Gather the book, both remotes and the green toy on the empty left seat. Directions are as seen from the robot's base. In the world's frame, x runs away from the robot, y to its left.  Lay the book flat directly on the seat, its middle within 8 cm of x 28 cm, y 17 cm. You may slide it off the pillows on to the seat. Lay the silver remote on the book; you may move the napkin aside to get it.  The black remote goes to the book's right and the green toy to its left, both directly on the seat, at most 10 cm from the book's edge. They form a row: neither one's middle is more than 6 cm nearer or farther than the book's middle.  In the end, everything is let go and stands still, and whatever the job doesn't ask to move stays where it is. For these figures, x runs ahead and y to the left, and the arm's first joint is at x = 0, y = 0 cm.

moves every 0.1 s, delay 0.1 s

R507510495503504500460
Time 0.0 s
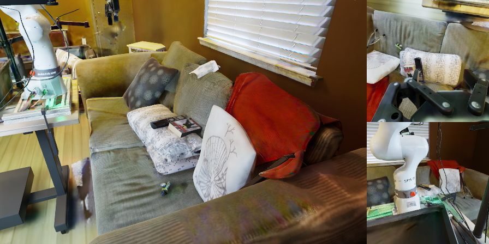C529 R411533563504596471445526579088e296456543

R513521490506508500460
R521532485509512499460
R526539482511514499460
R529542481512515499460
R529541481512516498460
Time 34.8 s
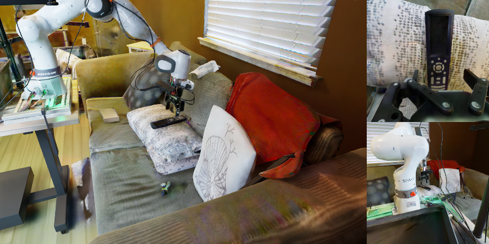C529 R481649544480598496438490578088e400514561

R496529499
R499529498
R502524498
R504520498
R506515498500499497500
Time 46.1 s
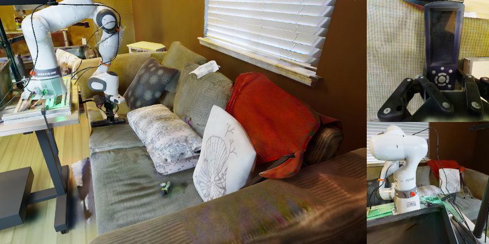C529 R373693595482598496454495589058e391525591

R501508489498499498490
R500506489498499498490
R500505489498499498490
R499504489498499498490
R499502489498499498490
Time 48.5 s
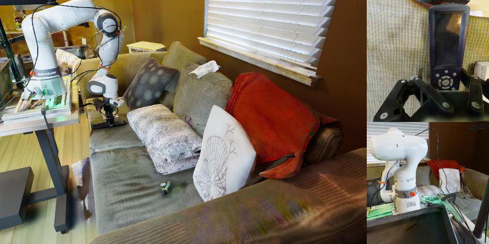C529 R373697591484599494454498589076e391529592

R500466507
R502442508
R504422510501500499500
R503430511
R504423511501501499500
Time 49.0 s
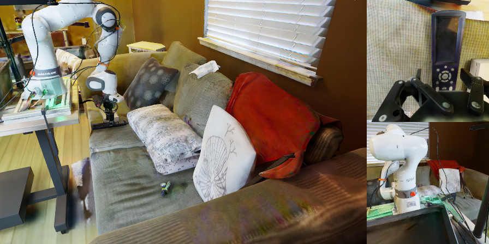C529 R375685591487599494452499588078e389518592

R505419511501501499500
R516416509500501498466
R527414507500501496466
R520433504500501497469
R529440501501501496478
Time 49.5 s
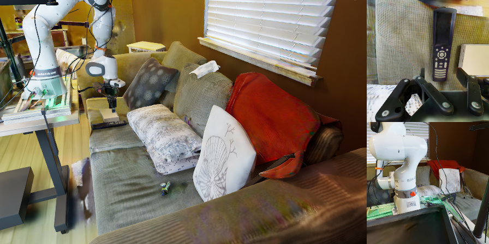C529 R385662593495600494451503587057e380495591

R537447497501501495487
R542454495500501495500
R542457496501499495500
R538461500501498496500
R525470503502498498500
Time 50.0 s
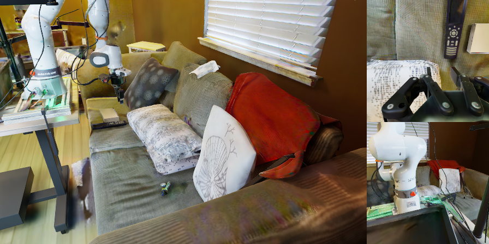C529 R400650590504600493452508587043e372483589

R525472503502498498500
R528472503502497498500
R534470502501497497500
R527473504501498499500
R528473505502498499500
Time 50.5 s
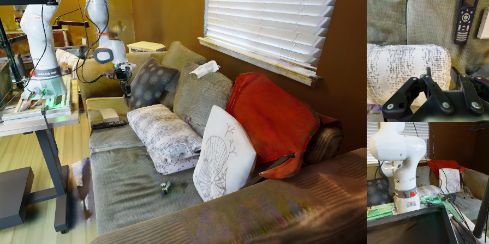C529 R413642588512599493451512587043e368478587

R529472505502497498500
R534470503502497497500
R526474503502497498500
R527474504502498498500
R529474505502497498500
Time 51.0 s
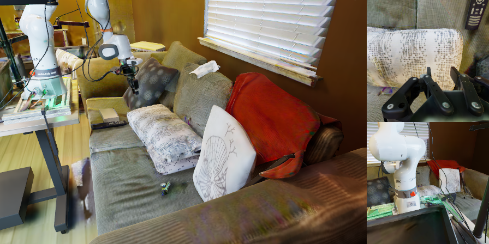C529 R427634587520598493451516586043e365475586

R534472504502497497500
R527477505502497498500
R529477505502497498500
R531477505502497497500
R536475504502497496500
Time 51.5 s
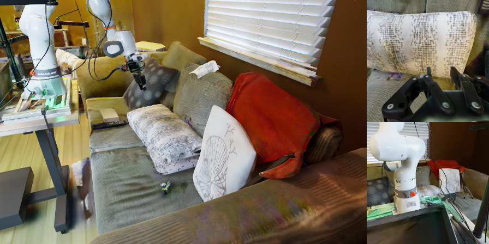C529 R440627586528596494451520585043e365474585

R529479505502497497500
R531479504502497496500
R535480504502497495500
R542479502502497493500
R536482501501497494500
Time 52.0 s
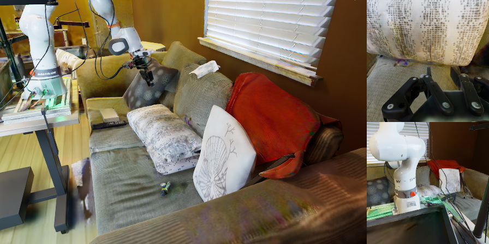C529 R453620587535593496450523584043e366474584

R538484500501497493500
R541486501501497491500
R547486502501496490500
R538490502501497492500
R540491503501497492500
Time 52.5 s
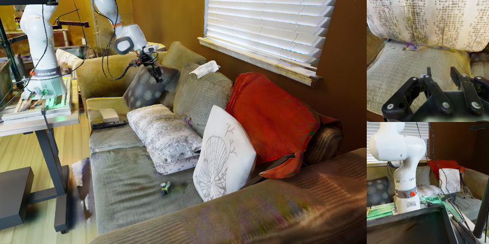C529 R466615585545589497451528583043e368475582

R544491504501496490500
R549490506501496489500
R541492505501497491500
R543493504501497491500
R546492505501496489500
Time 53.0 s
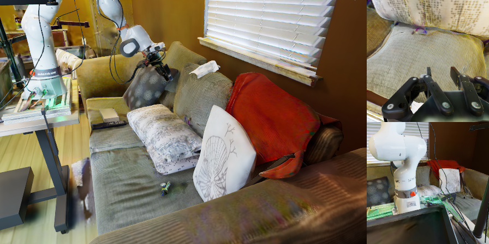C529 R481611585556583498453534581043e374480581

R551490506501496488500
R542492504501497490500
R544492504501497490500
R544492505501497490500
R545491505502497490500
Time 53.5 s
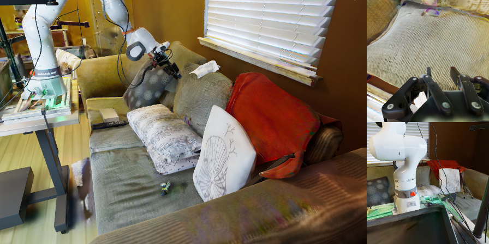C529 R494608586566575500455540580043e380486581

R542492504502497490500
R533493504502498492500
R529494503502498494500
R525494504502499495500
R523493505502499495500
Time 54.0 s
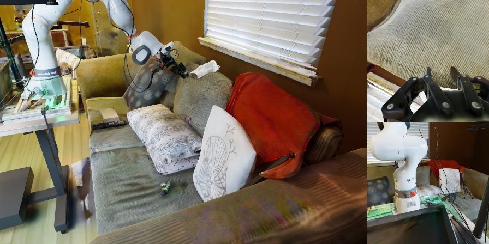C529 R505607586573568502457544578043e385492580

R521492504502499496500
R519493504502499496500
R518493503502499496500
R517493502502499496500
R517494502502499497500
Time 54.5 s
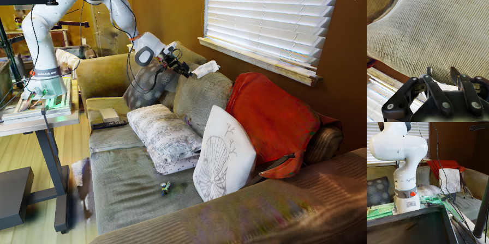C529 R510606586576565502458546578043e387495580

R514494502502500498500
R511494502
R508494502
R507495502
R506495502
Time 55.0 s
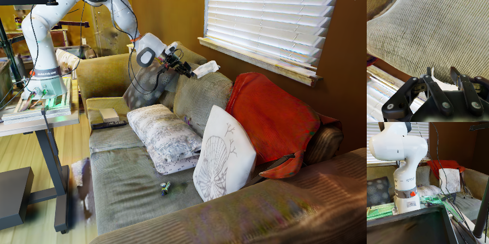C529 R512606586577564503458547578043e388497579

R506495502
R505496501
R504497500
R502498499
R500499500
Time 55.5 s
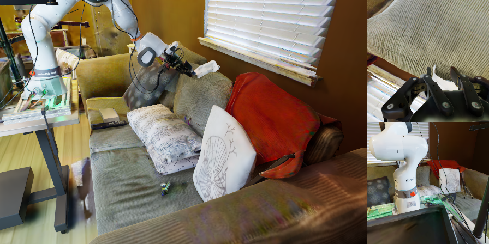C529 R514604587578563504459546579044e388497578

hold
R498501501
hold
hold
hold
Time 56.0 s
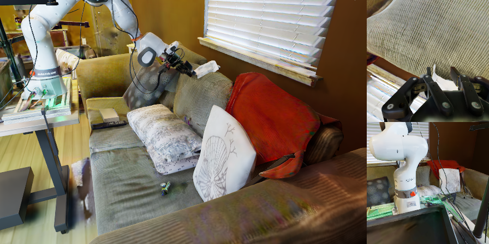C529 R514604587578563504459546579043e389497578

hold
hold
hold
hold
hold
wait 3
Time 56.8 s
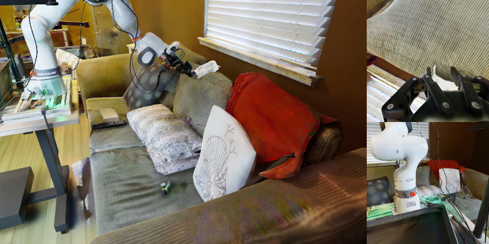C529 R514605587577563504459546579043e389497578

R503502501
R506505501
R513508502500501500500
R520512503
R525512504500502498500
R527512504
R526509503
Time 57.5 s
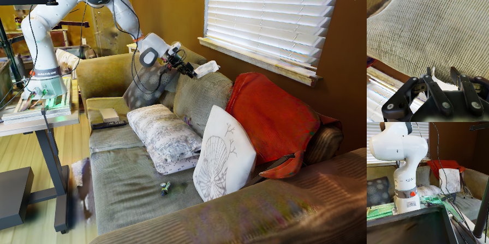C529 R516607588576564503459545580044e389499579

R524507502
R520504500
R518503499
R517502499
R516502499
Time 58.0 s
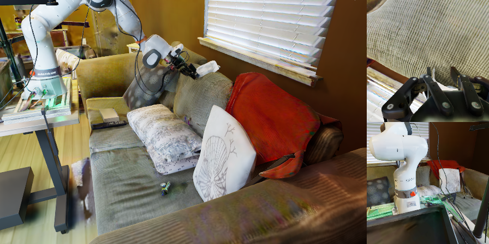C529 R520609589576565503459545580044e391503580

R516501499499500498460
R515501499499500497460
R516501498499500497460
R517499494500501496468
R519498491500501496477
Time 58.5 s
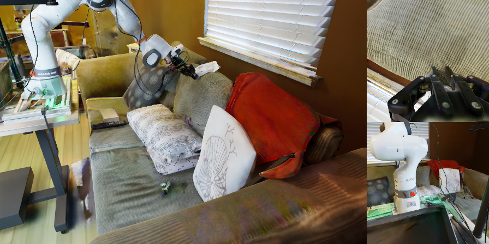C529 R519610591575566504458544579018e390503580

R520497488500502496486
R520497487500502496490
R520498487500502496490
R519499489500501496490
R518500491500501497490
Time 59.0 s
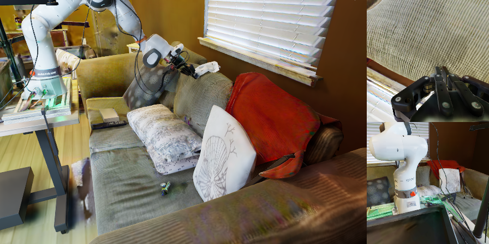C529 R520609591576565503458545579010e390503581

R517501492500501497490
R516502493500501497490
R515503493
R512498490
R510492487
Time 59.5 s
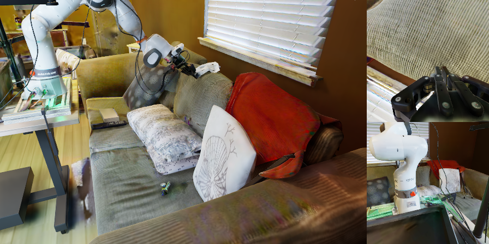C529 R520608590576565503459545579010e391503580

R509481482
R507470478
R507458479
R505450483
R502447487
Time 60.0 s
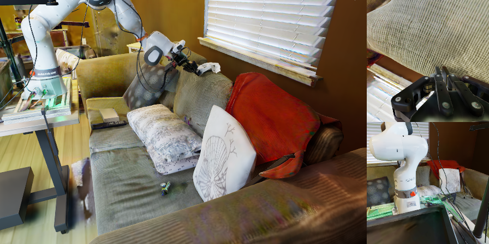C529 R524599585578562502462546580010e390499577

R500446490
R497462492
R495478493
R494493494
R494500494
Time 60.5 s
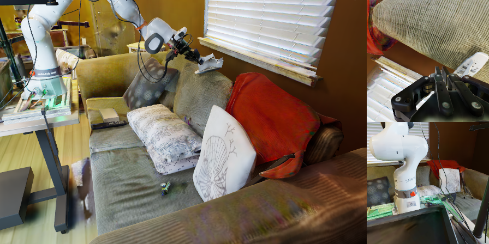C529 R525585584578562502461545580010e386491575

R496501495
R499499496
R501497499
R501496501
R501497502
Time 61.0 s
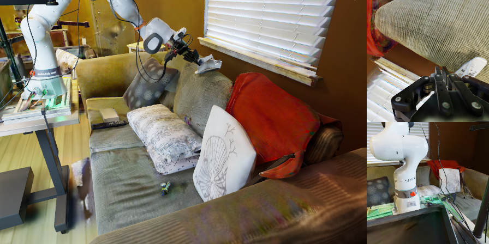C529 R524586582577563502460546579010e386489574

R501499501
hold
hold
hold
hold
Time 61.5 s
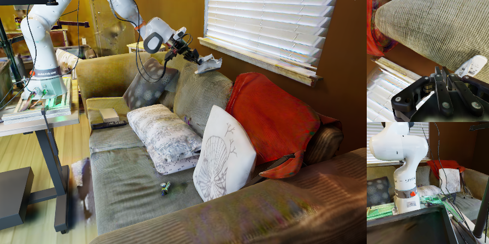C529 R524585582577563502460546580010e385489573

R490501492500500501490
R479502482500500503490
R468502474500500504490
R461499469500499505490
R457498469500499505490
R465496478501499504490
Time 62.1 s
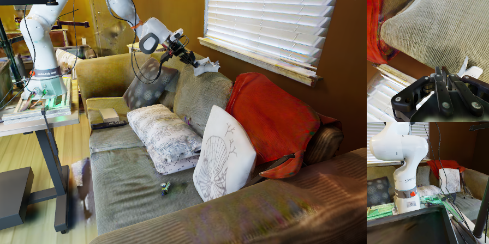C529 R517588574574567501459545579010e384485569

R464499480501499504490
R463503482500499505490
R459508479500499506490
R467506483500499504490
R467509484500498505490
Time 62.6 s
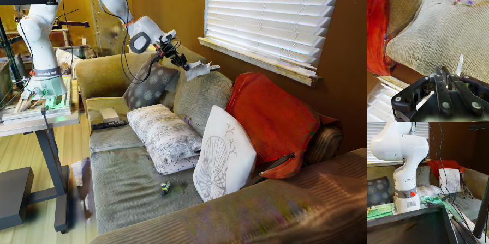C529 R504590565569572501456541580010e379477562

R467513484500498506490
R464518483500499507490
R472514486500499506490
R471516488500499506490
R470519489500499507490
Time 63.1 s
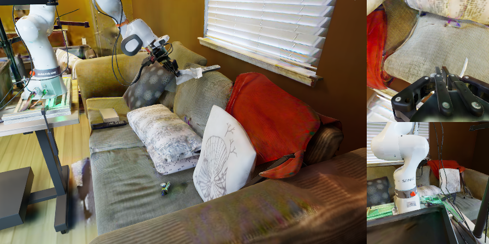C529 R492597559563578501452537580010e377474557

R467523487499499509490
R474518489499499507490
R474520488499499508490
R473522488500499508490
R469526486500499509491
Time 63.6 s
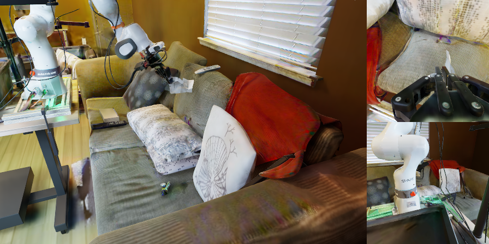C529 R481606555556583501449533579010e376474554

R476520487500499507491
R479525487499499506491
R482530488499499506490
R482538488499499506491
R488533490499499505491
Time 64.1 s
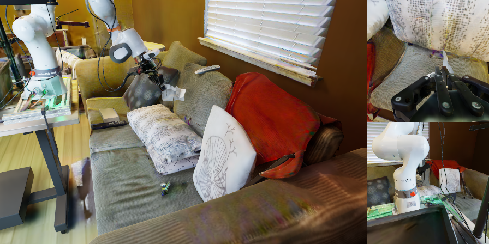C529 R471615551548588501447528580010e377474551

R492537489499499503491
R496540489499498502491
R498546487499498501491
R503539488
R507541485
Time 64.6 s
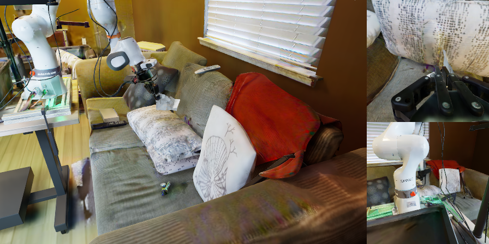C529 R463628548542591501445525580010e382480549

R511543483499498498491
R512540482
R514541480
R515538479499498498491
R516534480499498498491
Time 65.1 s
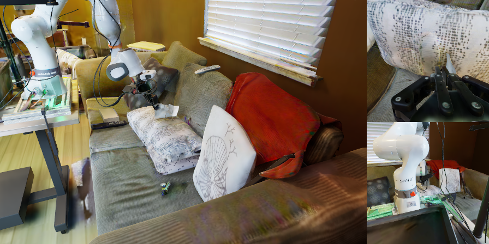C529 R462642542540592500445524580010e390490546

R516527484500498497491
R516523486500498497491
R515520489500498497491
R515517491500498497491
R514516492500498496491
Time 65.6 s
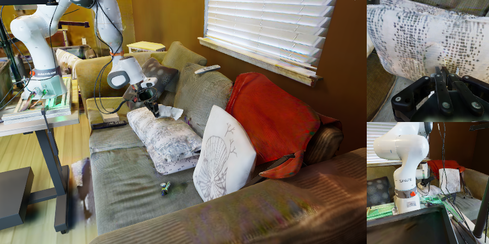C529 R463649538539592500445523580009e393497542

R514515493500498496491
R513514493500498497491
R512514493500498497491
R512513493500498497491
R511511494500498497491
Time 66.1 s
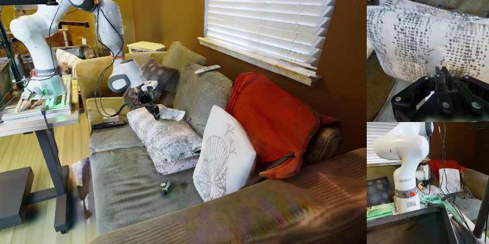C529 R464652536540592500445524580009e395500541

R511508496500498497491
R511506497500498497491
R511505498499498497491
R510505498499498497491
R510505498499498497491
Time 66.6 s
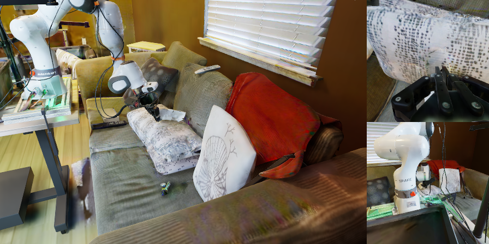C529 R464653535540592501444524580009e395502540

R508505498
R506505498
R504503498
R502501498
hold
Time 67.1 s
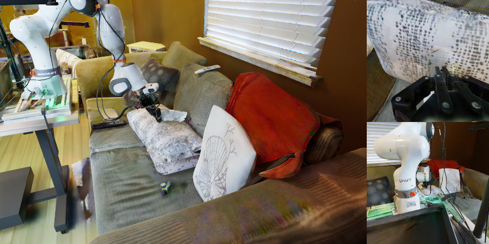C529 R467655535542591501443526578009e396504540

R500498500
R499498500
R499498500
R498498500
R498498500
R498498500
R498498500
R498498500
R498498500
R498498500
R498498500
R498498500
R498498500
hold
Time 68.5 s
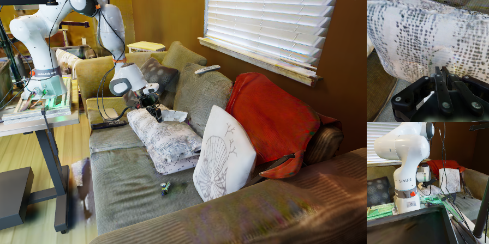C529 R467654535542591501444526579009e396504539

hold
hold
hold
hold
hold
R500501500500500500540
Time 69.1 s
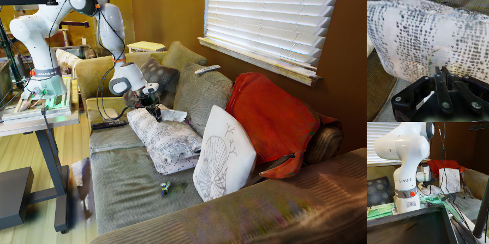C529 R467654535542591501444526579009e396504539

R500501500500500500540
R500500500500500500539
R499500500500500500531
R489490498500500500522
R480481497500500500514
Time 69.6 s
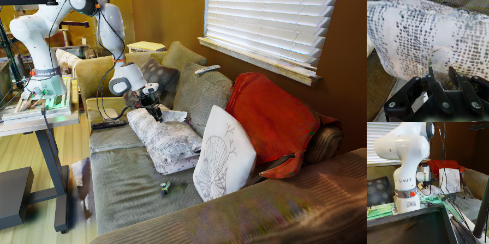C529 R466654535542591501444526579040e395503539

R478461501501500500530
R479443507501501500525
R490430516502501500522
R499424525503501501513
R511430534504502503505
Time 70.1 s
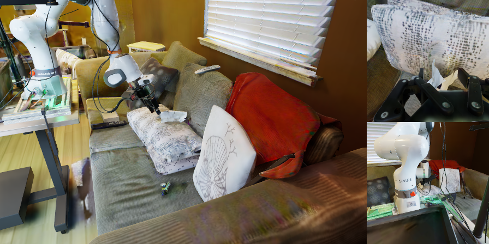C529 R463637537544590501445526579075e389490541

R520436539505504504500
R529445542506505504500
R535453543506506503500
R541459542506506503500
R546462542506506503500
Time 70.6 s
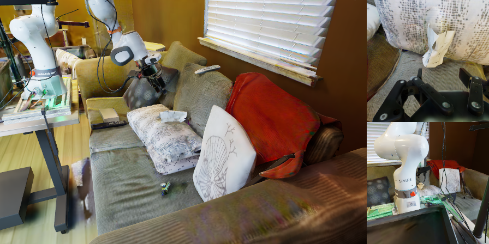C529 R472617552542590505446520582075e378476544

R549464542506506503500
R551463543506506503500
R552463543506507503500
R552463545506507503500
R548468542505506503500
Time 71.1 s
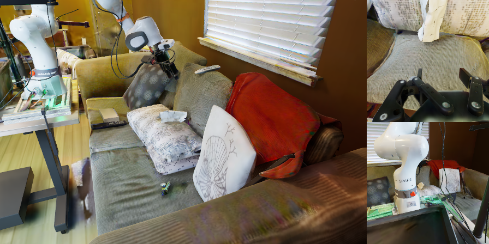C529 R489601569541591510450513586075e376473548

R544473538505506503500
R541478534505505502500
R531490523504504502500
R533495524504504502500
R536498527504505503500
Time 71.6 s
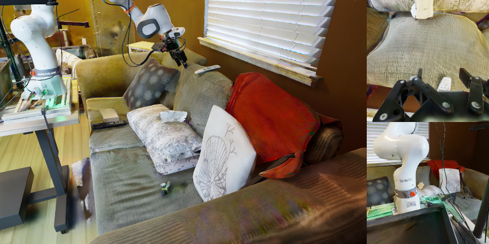C529 R500590580540591512453509588075e378475552

R541497533504505503500
R546499537504505502500
R548503538504505502500
R550507536504505502500
R550513534503505502500
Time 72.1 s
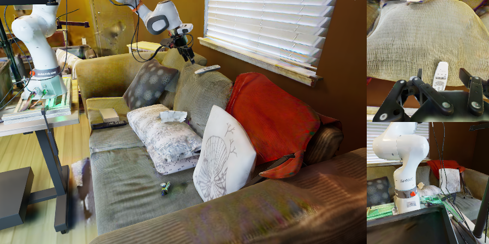C529 R512587592539591515455504589075e384482555

R549515531502505502500
R545516527502504501500
R540515523502504501500
R532513516501504501500
R527512512501504501500
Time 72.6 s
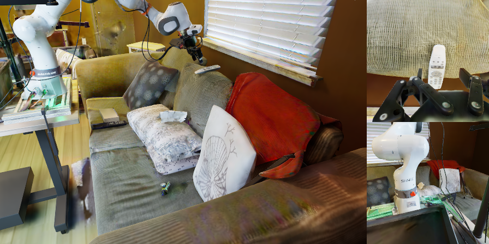C529 R522589601539590517457501590075e391492559

R524510511500504501500
R521509510500503501500
R519508510500503501500
R517508509500503501500
R516509508500504501500
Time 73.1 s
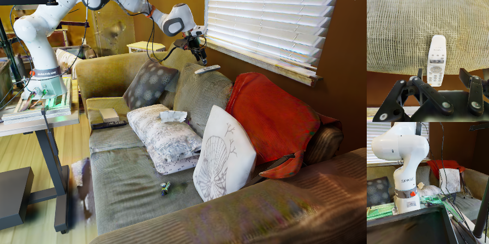C529 R528591605539590518457500590075e394499562

R515509507500504501500
R514509507500503501500
R512508505500503501500
R509507503499503501500
R507507502499503501500
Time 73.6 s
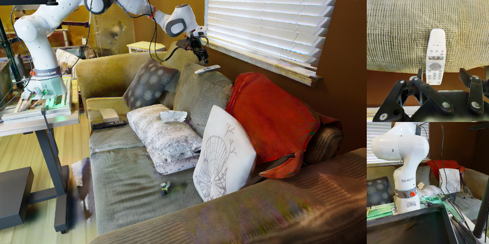C529 R531591607539590519458500591075e396504563

R506506501499503501500
R505506500499503501500
R505506500499503501500
R505505501
R504503501
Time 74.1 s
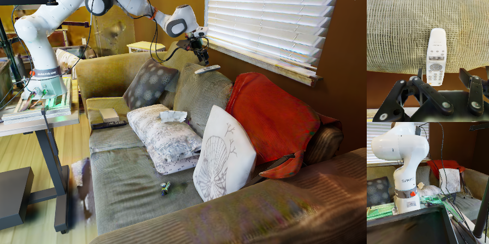C529 R531593607539591517459500591075e396505564

R503501500
R502499499
R501499498
R500499498
hold
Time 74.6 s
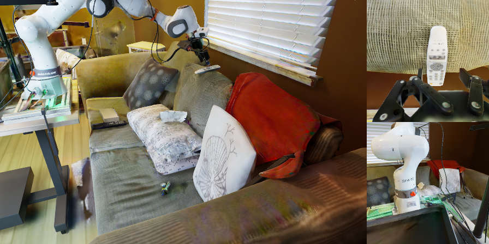C529 R533593608539591517460500592075e397507565

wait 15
R500504500500499500500
R502509500500498500500
R504516500500497500500
R507521500500496500500
R510523502501496500500
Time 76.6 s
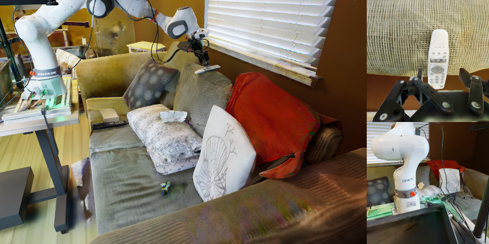C529 R532596607538591517459500591075e397509564

R513521504501497499500
R514517505
R514514505
R513510505
R511507505
